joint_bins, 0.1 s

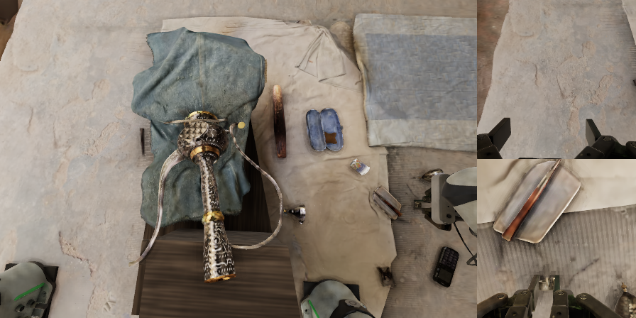R joints -13 14 -26 -151 19 163 -138, 307 -762 20, 0 0 -100, 99 -15 0, 20. L joints 4 -64 7 -162 2 125 7, 345 528 381, 46 -1 -89, 0 -100 1, 88. Camera 297 -196 685, 20 3 -98, 5 -100 -2

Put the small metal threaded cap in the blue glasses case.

135 116 121 127 109 119 144 0 128 128 128 128 128 128 128 255
